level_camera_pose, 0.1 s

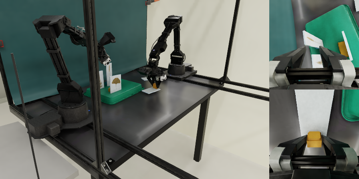R 138 458 1246, 8 99 6, -66 1 75, 31. L -170 274 1180, 32 66 68, 56 45 -69, 31. Camera 493, 0 36 93, 100 0 0
R534615561508599506434501575031 L457568545532566568556545431031

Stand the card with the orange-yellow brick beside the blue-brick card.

R529599562497599488430507571000 L473570545535558573527569433035
